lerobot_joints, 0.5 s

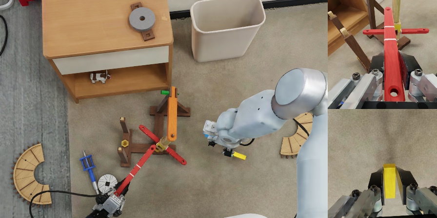R joints 25 73 -129 85 102 -29 2, 361 -239 79, -8 -15 -99, 87 -50 1, 17. L joints 107 -46 -22 -110 -4 -10 12, 297 155 214, 67 -58 -46, -72 -65 -24, 18. Camera 97 64 1443, 33 -6 -94, -18 -98 0
{"right_j1.pos": 25.4, "right_j2.pos": 73.3, "right_j3.pos": -129.2, "right_j4.pos": 84.7, "right_j5.pos": 102.1, "right_j6.pos": -29.2, "right_j7.pos": 2.3, "right_grip.pos": 17, "left_j1.pos": 106.7, "left_j2.pos": -46.4, "left_j3.pos": -21.6, "left_j4.pos": -109.9, "left_j5.pos": -3.6, "left_j6.pos": -10.3, "left_j7.pos": 11.6, "left_grip.pos": 18}

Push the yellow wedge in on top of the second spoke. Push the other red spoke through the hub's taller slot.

{"right_j1.pos": 25.4, "right_j2.pos": 73.3, "right_j3.pos": -129.2, "right_j4.pos": 84.7, "right_j5.pos": 102.1, "right_j6.pos": -29.2, "right_j7.pos": 2.3, "right_grip.pos": 0, "left_j1.pos": 95.2, "left_j2.pos": -53.6, "left_j3.pos": -13.2, "left_j4.pos": -93.0, "left_j5.pos": 1.1, "left_j6.pos": -16.3, "left_j7.pos": 12.7, "left_grip.pos": 0}
